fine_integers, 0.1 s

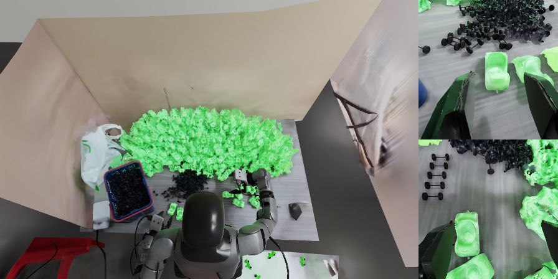R 295 -106 64, -2 78 -62, 100 2 -1, 80. L 141 193 46, 86 -31 -41, -33 -94 1, 44. Camera -102 -5 1100, 53 1 -85, 3 -100 1
29464,-10559,6419,-16633,-16924,-7993,7980,14075,19334,4638,24531,-4117,15853,4363

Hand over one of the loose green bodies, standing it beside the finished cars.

29461,-10574,6404,-16640,-16922,-8009,7980,14398,19198,4156,24553,-4124,15810,4312
